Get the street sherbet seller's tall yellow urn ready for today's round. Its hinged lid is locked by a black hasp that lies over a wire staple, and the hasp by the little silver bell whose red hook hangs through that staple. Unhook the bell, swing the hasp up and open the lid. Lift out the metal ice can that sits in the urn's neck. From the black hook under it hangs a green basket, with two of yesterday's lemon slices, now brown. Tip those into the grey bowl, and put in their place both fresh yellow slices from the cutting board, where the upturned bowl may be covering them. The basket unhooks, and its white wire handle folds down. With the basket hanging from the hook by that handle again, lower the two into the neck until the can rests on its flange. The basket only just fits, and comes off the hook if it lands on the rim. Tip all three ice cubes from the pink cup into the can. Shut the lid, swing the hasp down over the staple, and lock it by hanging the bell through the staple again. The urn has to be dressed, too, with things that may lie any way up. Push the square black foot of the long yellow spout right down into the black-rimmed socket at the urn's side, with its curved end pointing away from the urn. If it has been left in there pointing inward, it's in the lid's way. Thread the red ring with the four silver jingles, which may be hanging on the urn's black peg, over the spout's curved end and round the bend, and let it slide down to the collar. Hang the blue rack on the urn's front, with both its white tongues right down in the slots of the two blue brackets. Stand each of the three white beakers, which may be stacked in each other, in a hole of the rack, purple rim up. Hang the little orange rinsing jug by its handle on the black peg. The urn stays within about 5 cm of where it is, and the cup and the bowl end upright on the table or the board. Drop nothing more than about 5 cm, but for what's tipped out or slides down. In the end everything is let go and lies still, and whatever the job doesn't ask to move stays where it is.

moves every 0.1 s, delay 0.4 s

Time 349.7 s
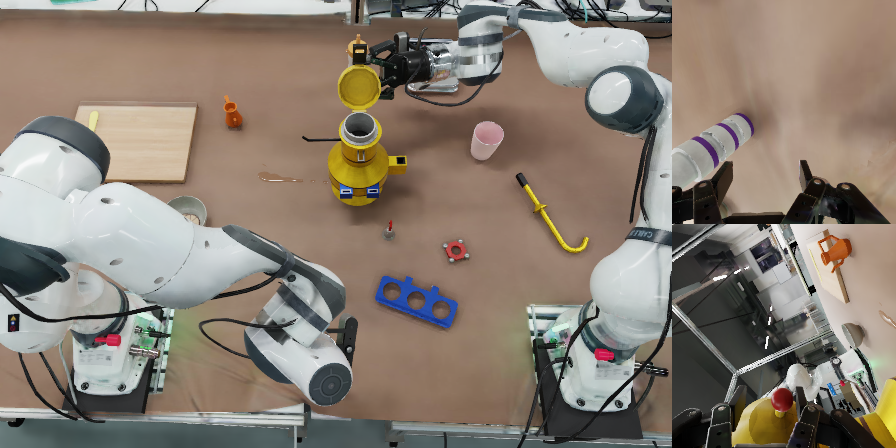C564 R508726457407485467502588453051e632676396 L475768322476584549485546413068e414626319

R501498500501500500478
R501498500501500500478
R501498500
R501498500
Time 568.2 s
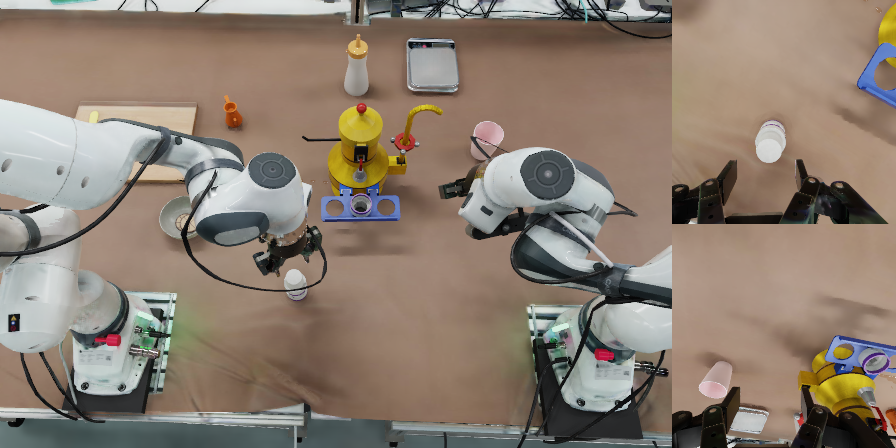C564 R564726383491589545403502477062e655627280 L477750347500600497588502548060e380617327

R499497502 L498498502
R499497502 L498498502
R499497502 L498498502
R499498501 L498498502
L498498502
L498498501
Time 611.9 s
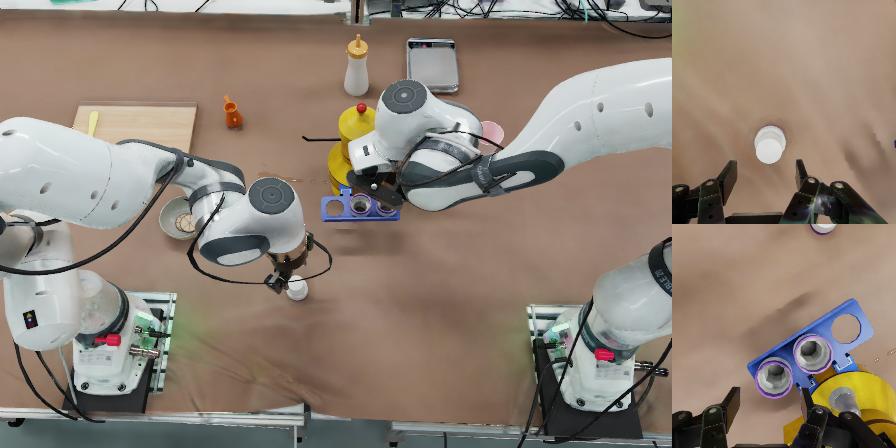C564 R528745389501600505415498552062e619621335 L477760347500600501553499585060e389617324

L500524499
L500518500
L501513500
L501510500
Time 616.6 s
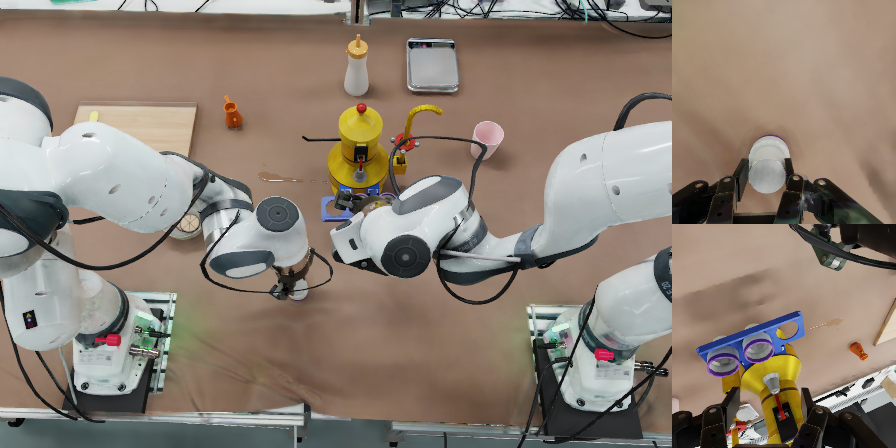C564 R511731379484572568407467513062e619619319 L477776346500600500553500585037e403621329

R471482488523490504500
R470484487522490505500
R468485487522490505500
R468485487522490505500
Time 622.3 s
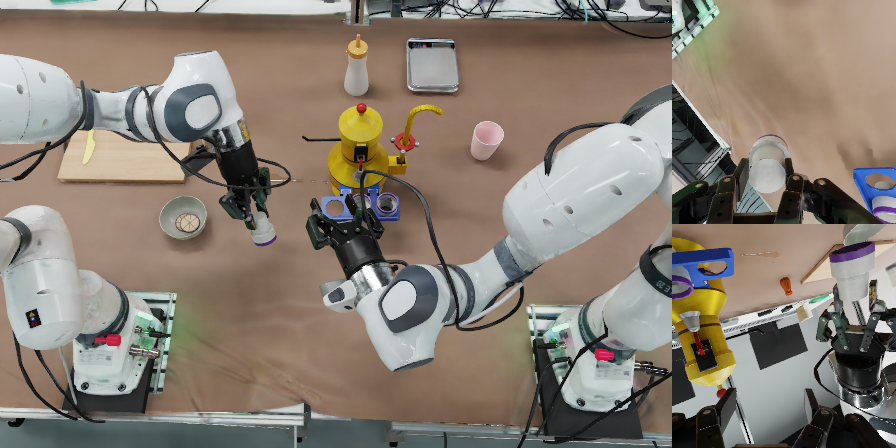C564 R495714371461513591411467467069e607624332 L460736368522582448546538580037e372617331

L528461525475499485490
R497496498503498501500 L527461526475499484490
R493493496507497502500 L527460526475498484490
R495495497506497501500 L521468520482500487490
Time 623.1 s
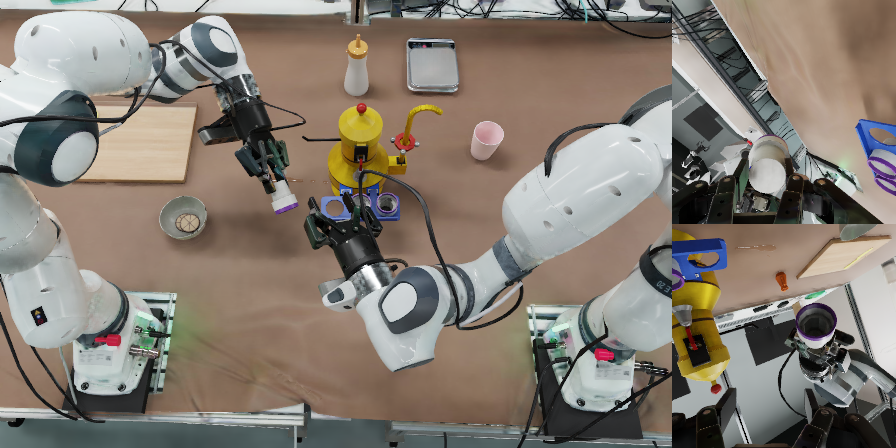C564 R494711370460509591412467464069e606624332 L472722379538542418549566556037e401624349

R499504497504499500500 L513470511490500489490
R499503498503499500500 L513470509491500489490
R498502498503499500500 L513468508491500489490
R498502498503499500500 L512468509491500489490
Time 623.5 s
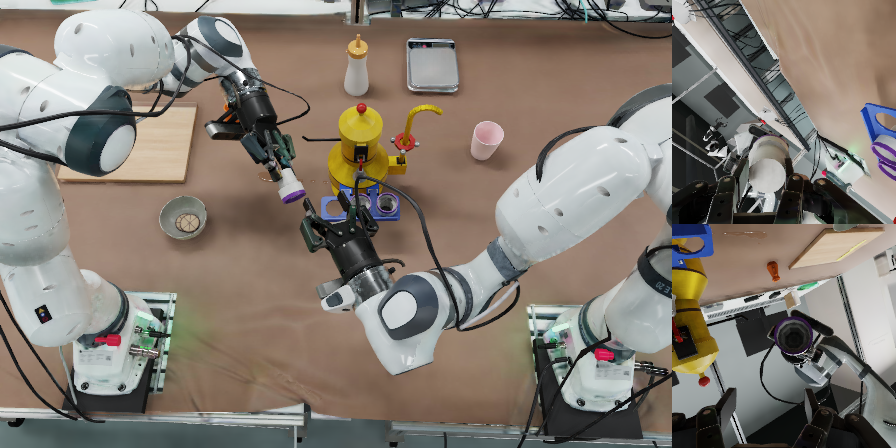C564 R491709369457502590414469459069e604626333 L475718383542527413552572547037e408630356

R498501498503499500500 L511469509491499490490
R498502498503499500500 L511469509491499490490
R498502498503499500500 L511469509491499491490
R499503499 L509471507493500492490
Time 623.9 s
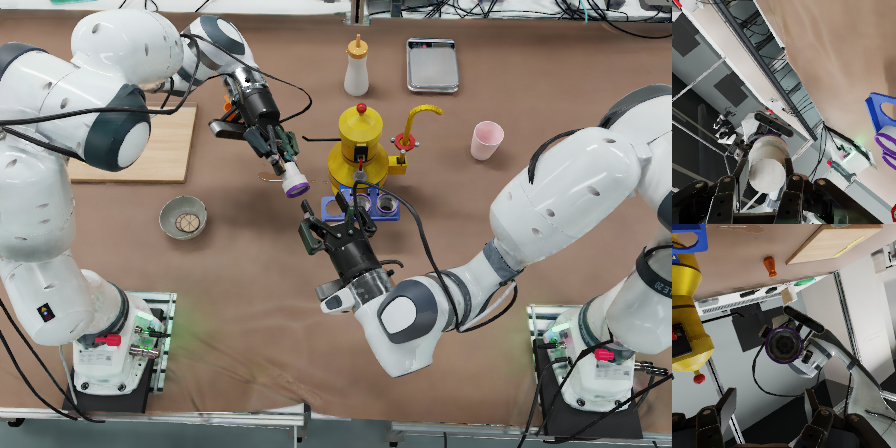C564 R491709368456498590415470457069e602627335 L477716385544519412554573542037e411633360

R500504500 L508473505495500492490
R501504500 L507474504496501493490
R501504500 L506473503496500493490
R501503500 L506473503497500493490
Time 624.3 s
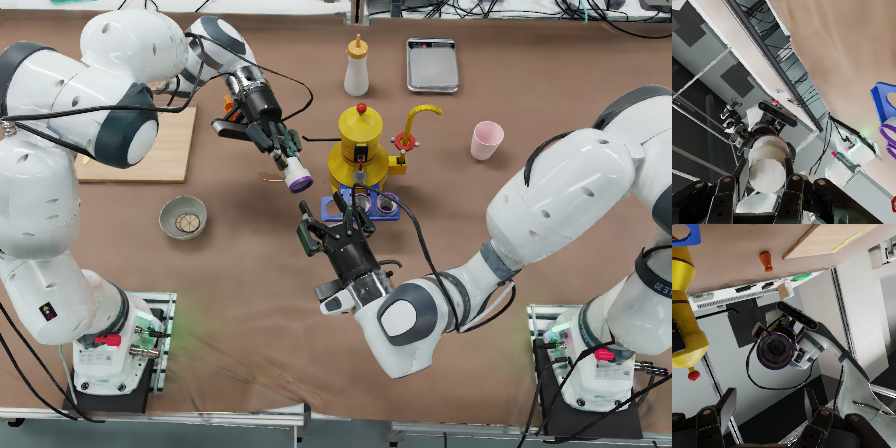C564 R490708368454495589416471455069e601627335 L478714387545512412555574538037e412635362

R501503500 L506474504497500493490
R501502500 L506474503497500493490
R501502500 L506474503497500493490
R501502500 L506474503497500493490
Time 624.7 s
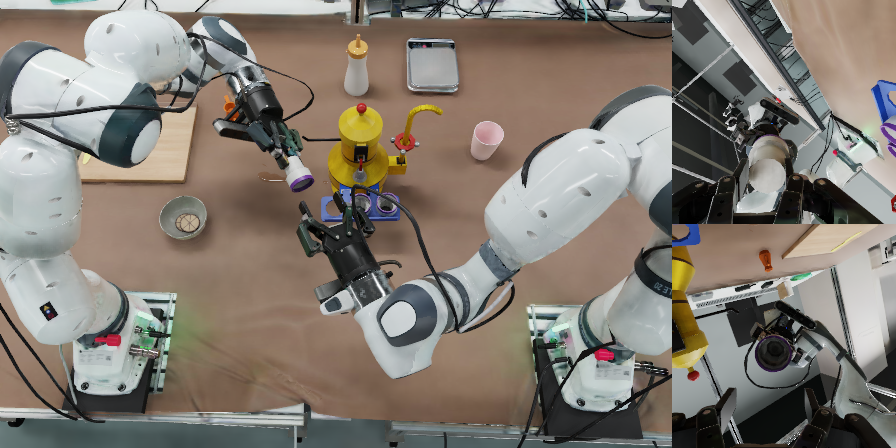C564 R490708368454495589416471455069e601628335 L479714387545511411556574537037e413636363

R501502500 L506474503497500493490
R501502500 L506474503497500493490
R501502500 L504478503498500494490
R501502500 L502485502499500497490
L501491500
L501494499
L501495498
L501495498
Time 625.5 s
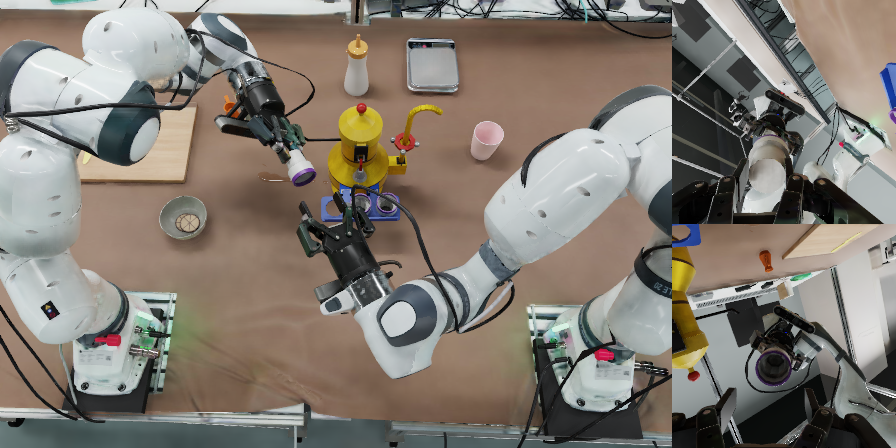C564 R490708368454495589415471455069e601628335 L480710388546506411559572536037e412636364

L500495498
L500495498
L500495498
L500496499
L500496499
L500496499
L500496499
R492500511499500499500 L500496498
R485501519498500499500 L500496498
R481502525497500499500 L500497498
R479503527496500499500 L499498499
R480504525496500498500
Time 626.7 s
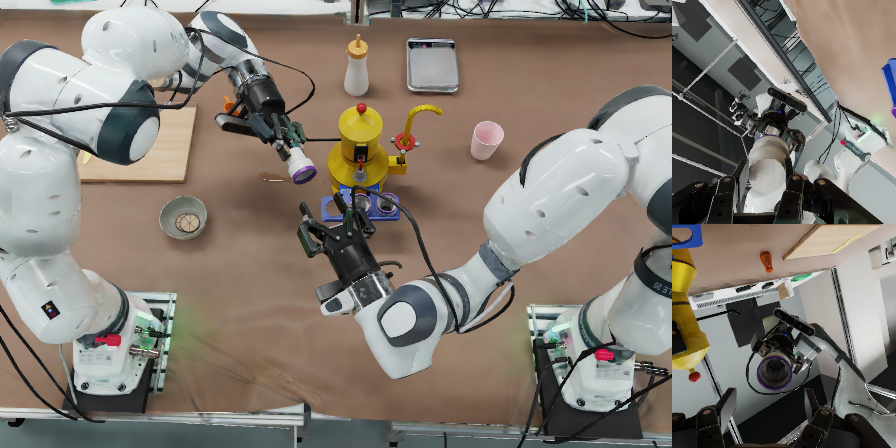C564 R490709368454495589415471455069e600628336 L480709388546506411560572535037e412636364

R482504521496500498500
R485505516496500498500
R487504513496500499500
R488503512497500499500 L500499498
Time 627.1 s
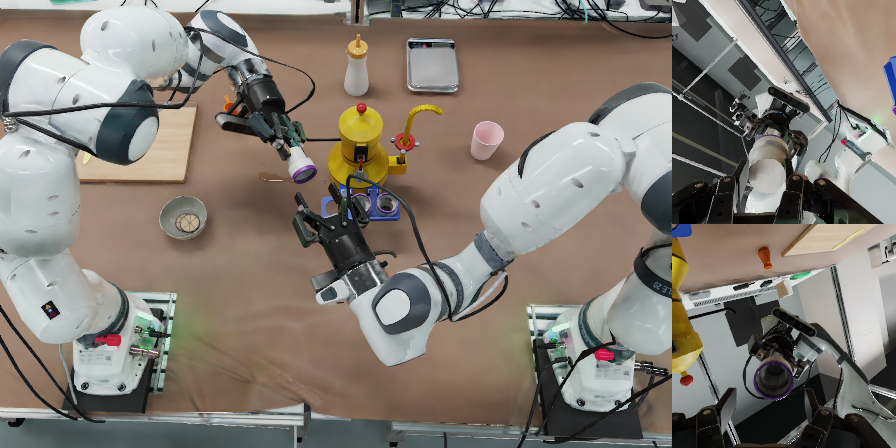C564 R487708374454494589416471454069e600629337 L480708388546506411560572535037e412636364

R488503512497500499500
R488503513497500499500
R488504514497500499500
R489504512497501499500
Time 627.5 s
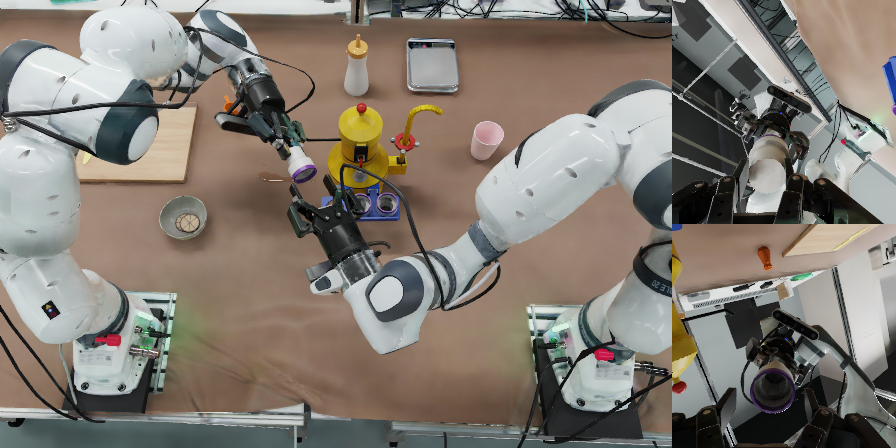C564 R485709378454495589416471455069e600629339 L480708388546506411560572535037e411636364

R491504509497501499500
R491503506497500499500
R492503505497500499500
R493502505497500499500
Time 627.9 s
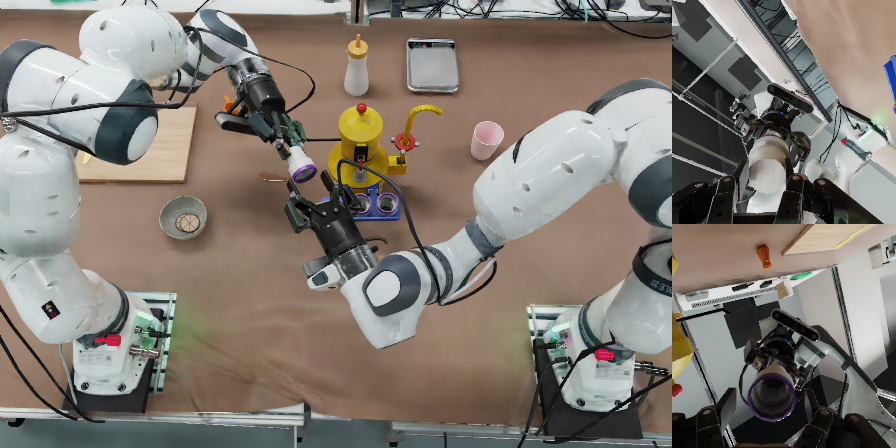C564 R483708380454495589416471454069e599630340 L480707388546506411560572535037e411636364

R493502505497500499500
R493502505497500499500
R493502505497500499500
R494502505497500498500
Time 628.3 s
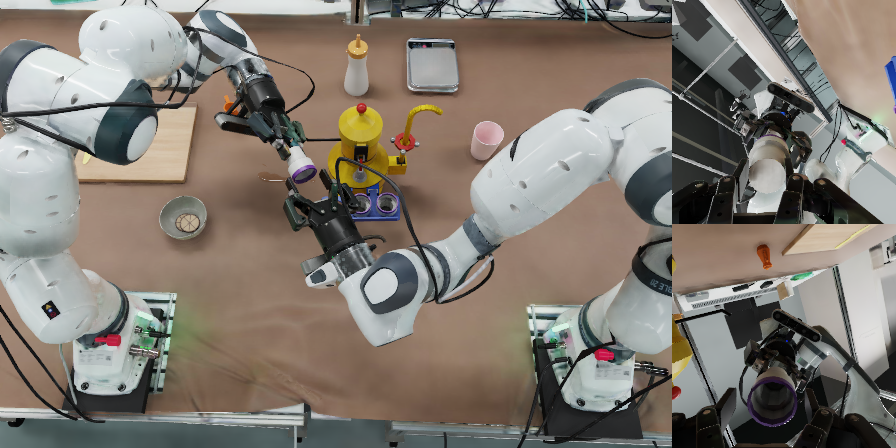C564 R483709381454495589416471455069e599631341 L480707388546505411560572535037e411636364

R495502504
R497502503
R498502500
R498502499
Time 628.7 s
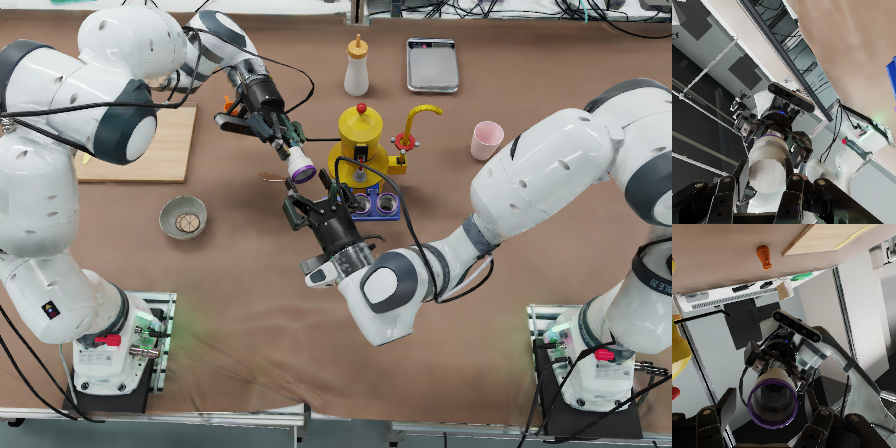C564 R482709381454496589416471455069e599631341 L480707388546505411560572535037e411636364

R498502499
R498501499
R498501499
hold
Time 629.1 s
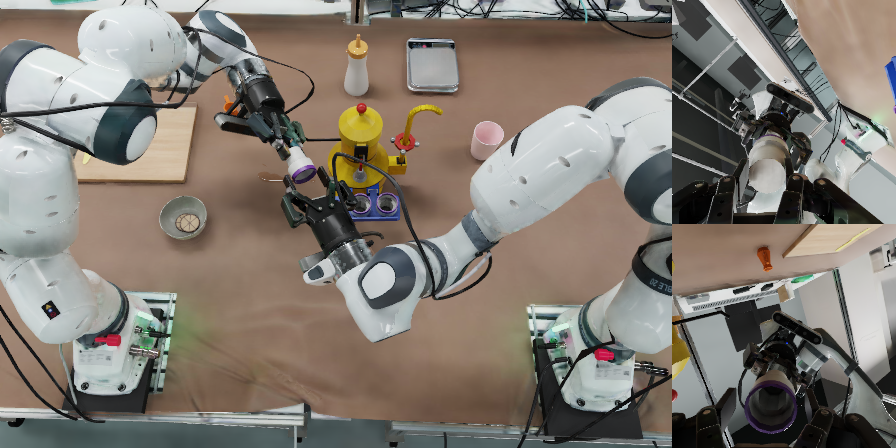C564 R481709382454497589415472455069e599631342 L480708388546506411560572535037e411636364

R499501499499500500460
R499501499499500500460
R500501500499500500460
R500501500499500500460
R499500500499500500460
R499500500499500500460
R499500500499500500460
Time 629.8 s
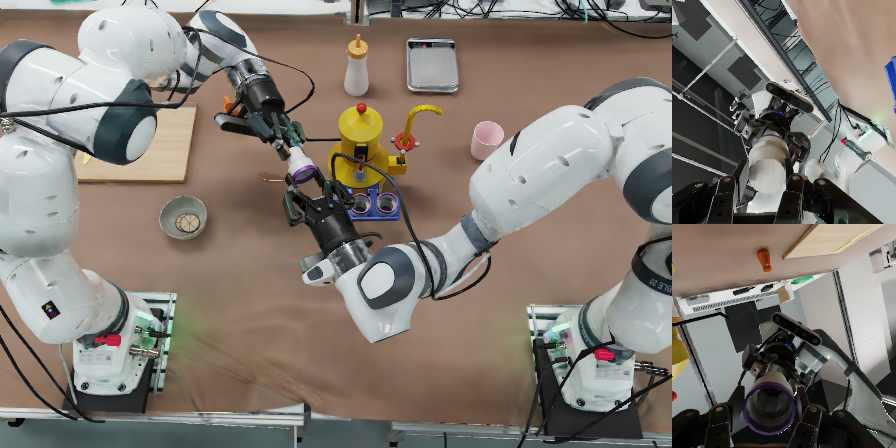C564 R481709382454498589415471455052e599631342 L480708388546506411560572535037e411636364

hold
hold
hold
hold
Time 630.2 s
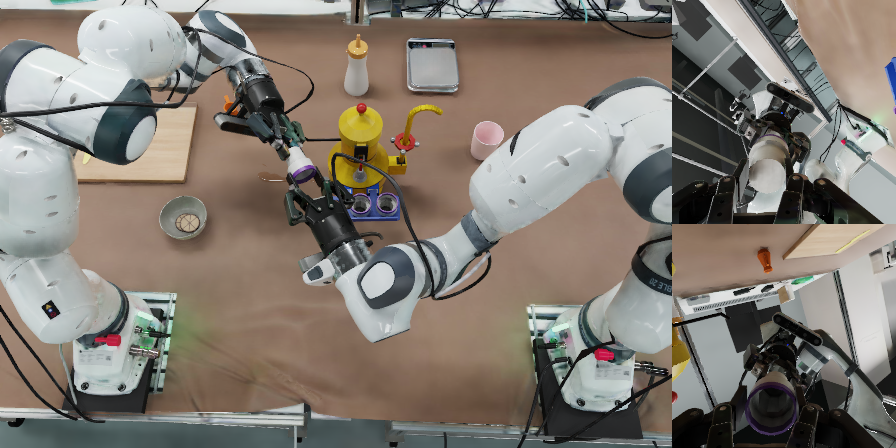C564 R481709382454498589415472455050e599631342 L480708388546506411560572535037e411636364

hold
hold
hold
hold
L501501500500500499523
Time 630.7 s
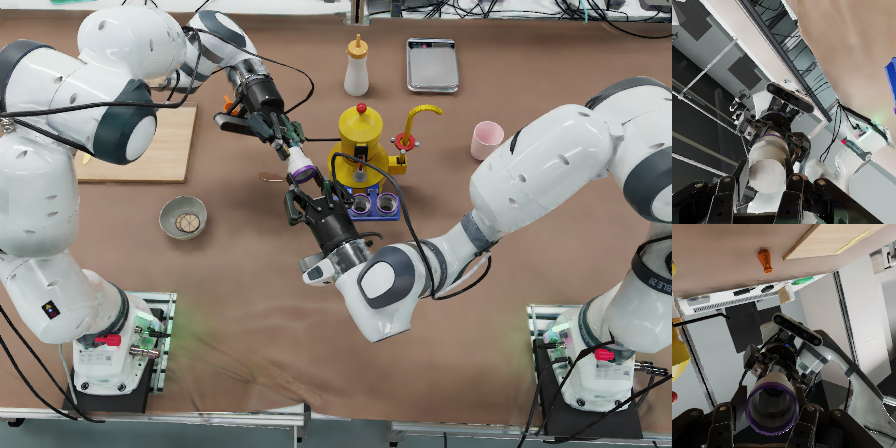C564 R481709382454498589415471455050e599631342 L480708388546506411560572535037e411636364

L501501500500500499523
L501501500500500499523
L500501500500500499515
hold
R502500500
R502500499
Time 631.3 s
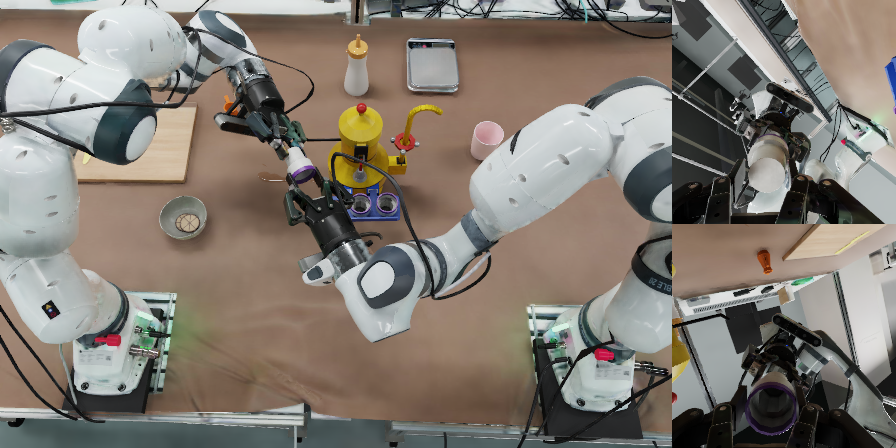C564 R481710382454498589415471455050e599631342 L480708388546506411560572535051e411636364

R502500499
R502500499
R502500500
R502500500
R502500500
R502500500
R502500500
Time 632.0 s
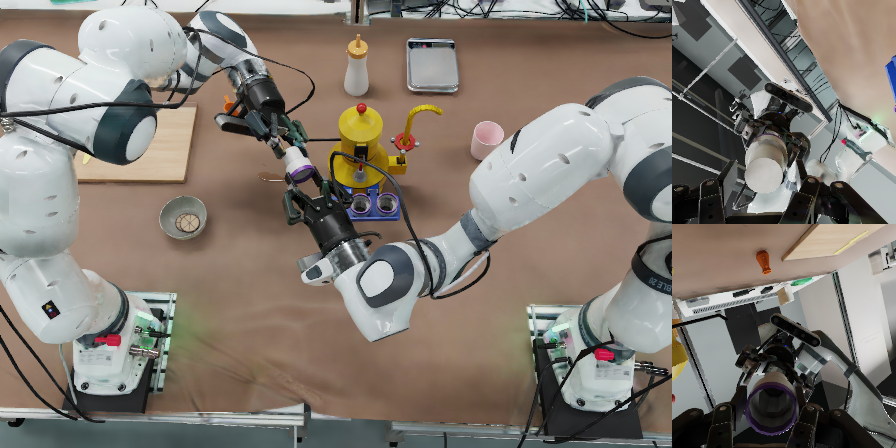C564 R481709382454499589415471455050e599631342 L480708388546505411560572535060e411636364

R502500500
R502500500
R502500500 L493499514
R502500500 L486498527
R507502492499500499490 L479498539
R512503485498499497490 L475498547
R514508487492497492490 L481501536500503501500
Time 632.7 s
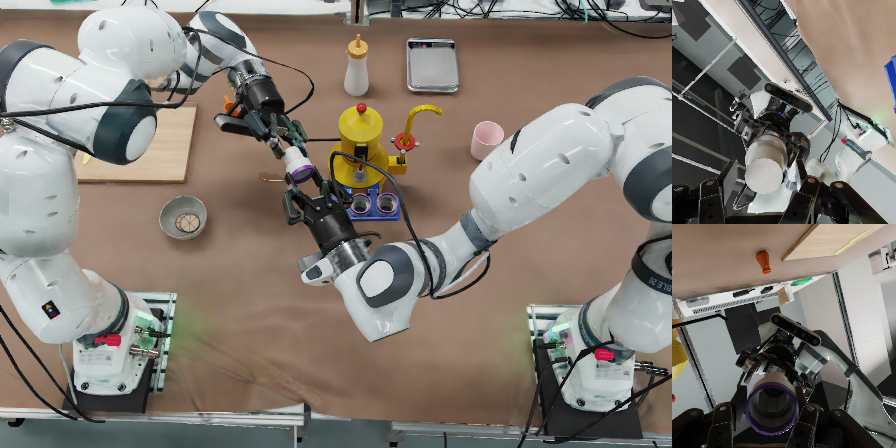C564 R481709382454499589415471455050e599631342 L480708388546505411560571536060e411636364

R515510492488495487490 L489504522500504502500
R515507501485493484490 L497505509500505503500
R517501508486493483490 L501504501500506503500
R519499509486492484490 L501503500500505502500
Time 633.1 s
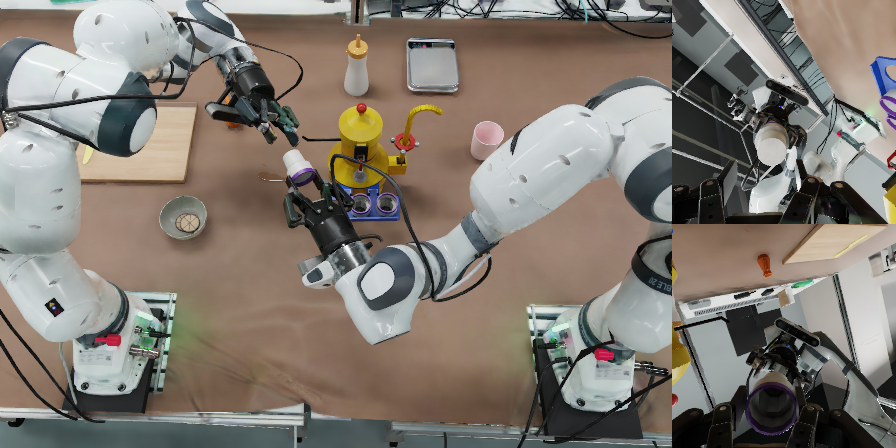C564 R481711380454501589415471456050e600630342 L475706397549505413560570538060e410638367

R520500507486492484490 L500503499499505502500
R519502505486493484490 L500503499499505502500
R518503505486493483490 L500503499499504503500
R516504505486493483490 L500503500500504503500
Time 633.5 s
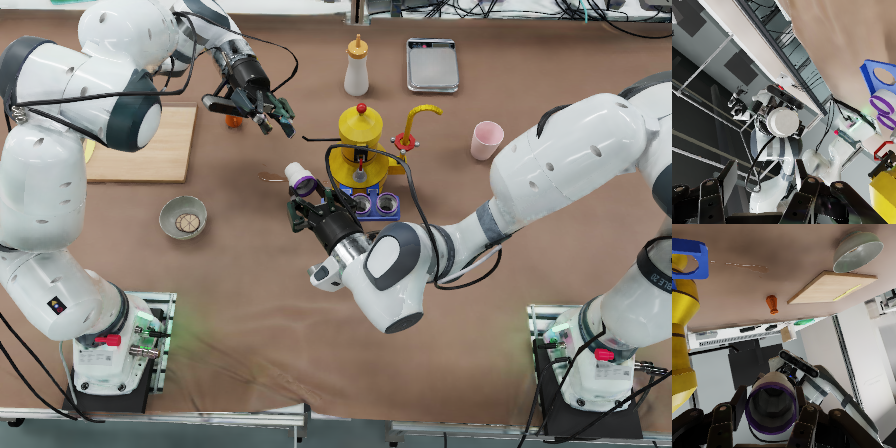C564 R482718380450526583414477455050e607626339 L473706402549505413560570538060e410640371

R512503506485493484490 L500503500500504503500
R510502508484493485490 L500502500500504502500
R508502509484493485490 L500502500500504503500
R507502509484493485490 L500502500500504503500
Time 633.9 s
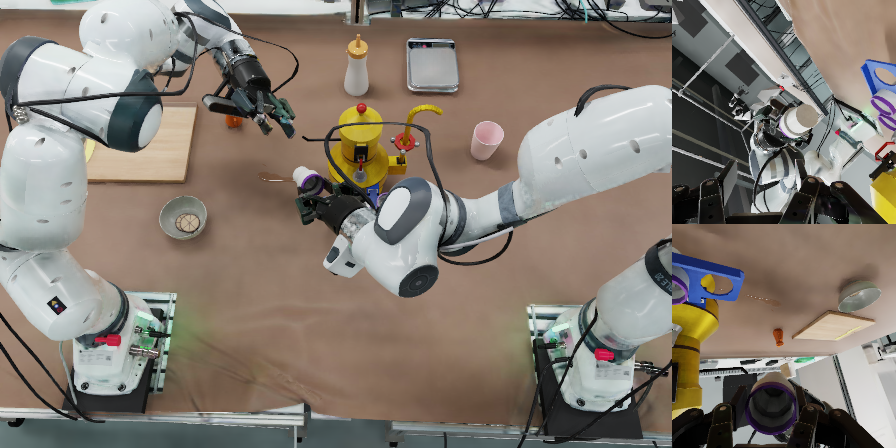C564 R486722381451550571414485452050e614622334 L473706401549504413560570537060e410640371

R506502509484493485490 L500503500500504503500
R505504508484493485490 L500503500500504503500
R504506506484492486490 L500503500500504503500
R502509505483492485490 L500503500500504503500
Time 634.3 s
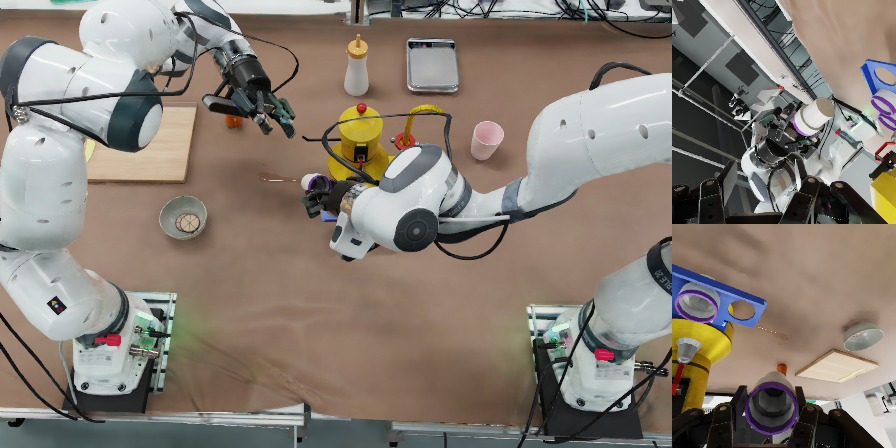C564 R490727382458571556415491448050e617621334 L473706401549504413560570537060e410640371

R502512505481493484490 L500503500500504503500
R500514504480493484490 L499503499500504503500
R498514504479493484490e490523554 L499503499500504502500
R497515504478493484490e486529556 L498502499
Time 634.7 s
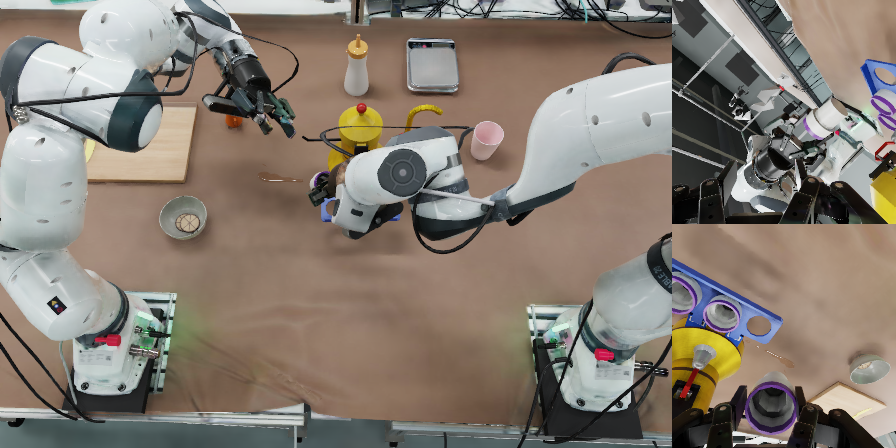C564 R494729385469586540418497442050e618622337 L473706401549504413560570537060e410640371

R497515503477493484490 L498501499
R495519501480495487490 L498501499
R493522500484496490490 L497500499
R492523499488497492490 L497500499
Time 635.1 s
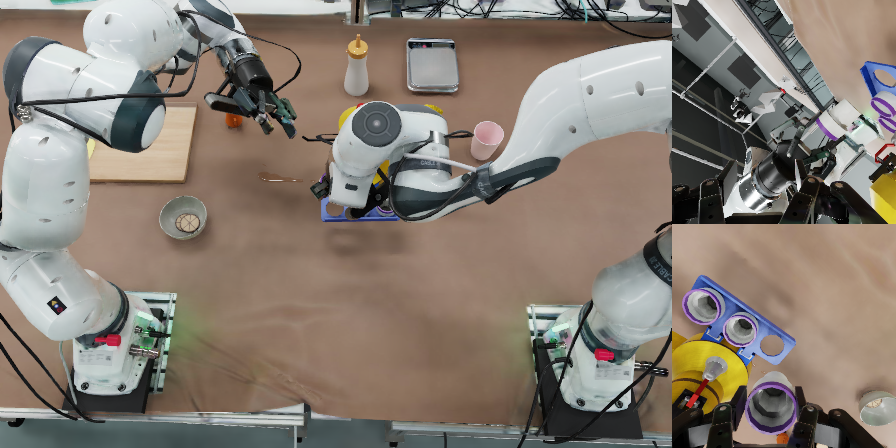C564 R497733387483596523422502437050e617625347 L474707402547505412561571536060e411641372

R493517497492498495490 L497500499
R493512497496499497490 L497500499
R495509498 L497500499
R497508500 L498500499
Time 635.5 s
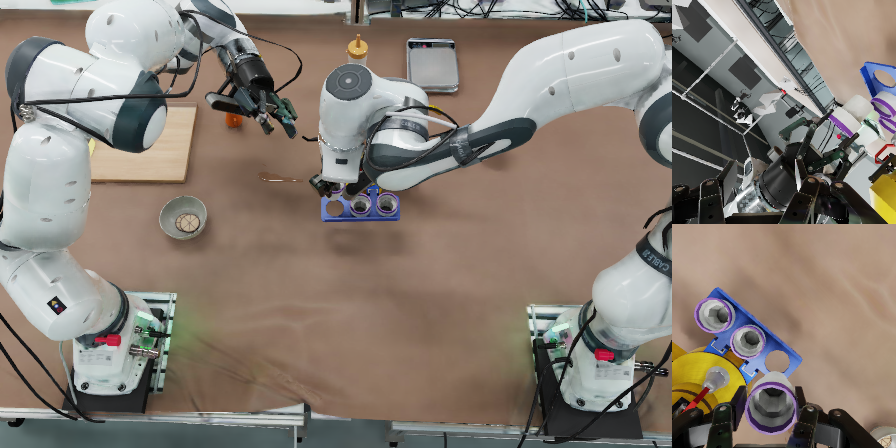C564 R499738389496600505426500432050e614633360 L474707402546505411561571536060e411642372

R497508501
R497510502
R497511502
R496510503
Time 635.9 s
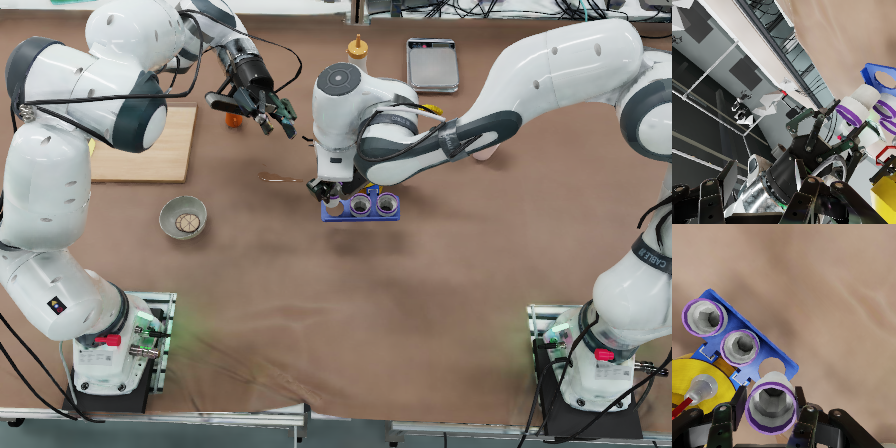C564 R498742388498600499427497431050e612637365 L474707401545505411561571535060e411642372

R495507503
R495505503
R494503503
R494503504
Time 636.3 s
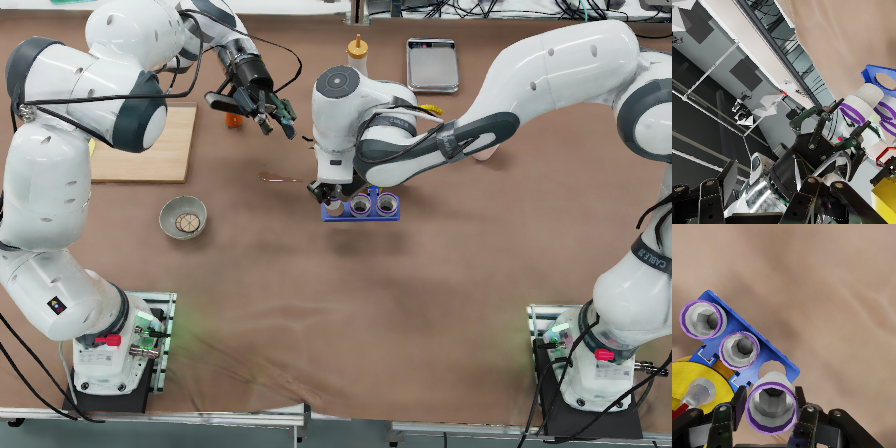C564 R498744388499600498427498431050e611638365 L473707401545505411561571535060e411642372

R494503504
R494503504
R494503504
R494503504
R495502503
R496501502
R497500501
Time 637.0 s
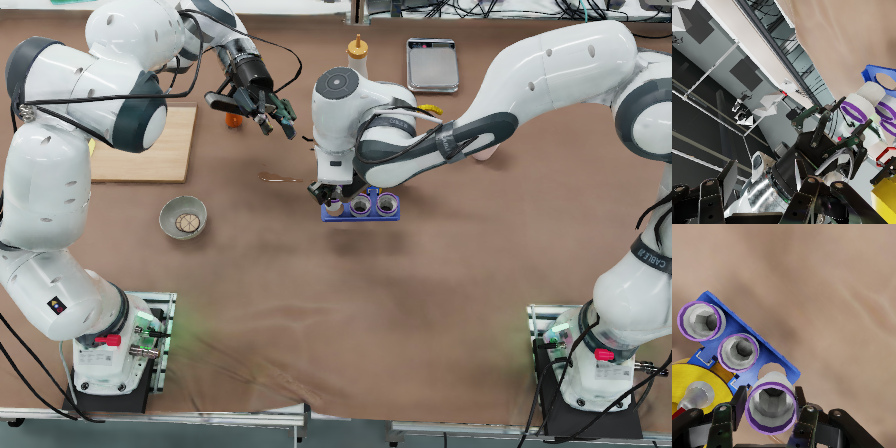C564 R498745387499600498427498431050e611638366 L473707401545505411560572535060e411642372

R498500501
hold
hold
hold
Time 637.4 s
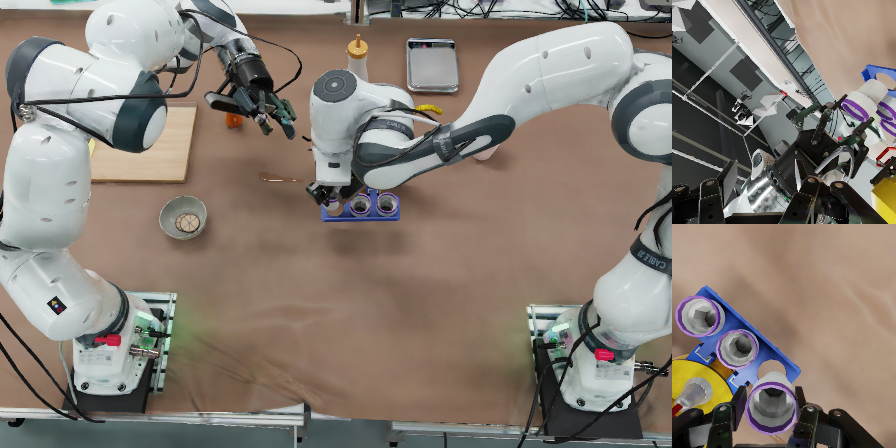C564 R497746388499600499428499431050e610639365 L473707401545505411561572535060e411642372

R500504500
R501507500501501499490
R502509499
R503510498502500499490
R503510497
R504510497502500499490
R505508497
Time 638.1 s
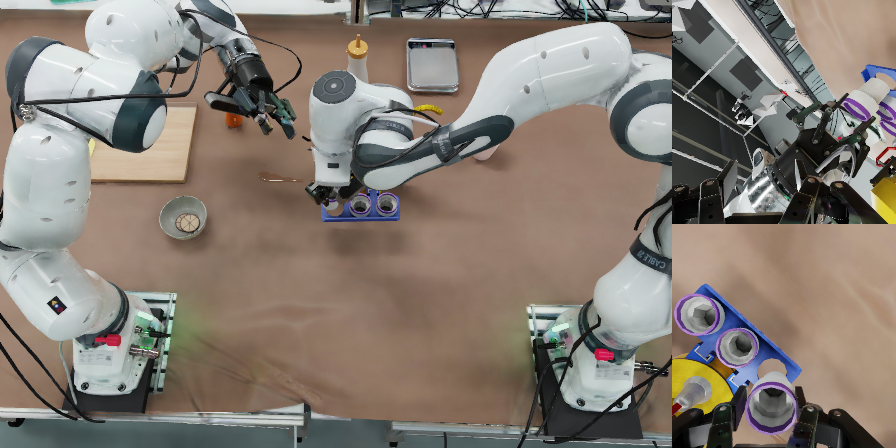C564 R497747388499600500428499431050e609639366 L473707401545505411561571535060e411642372

R505506497
R505503498
R505502498
R505502498
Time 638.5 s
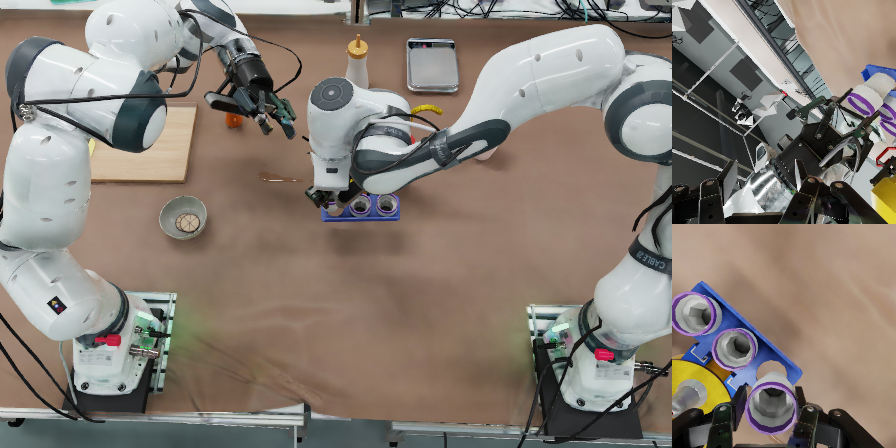C564 R497749388500600501428501430050e608640366 L473707401545505411561571535060e411642372

R505502498
R505502498
R505502498
R505501498
R505501498
R505501498
R505501498
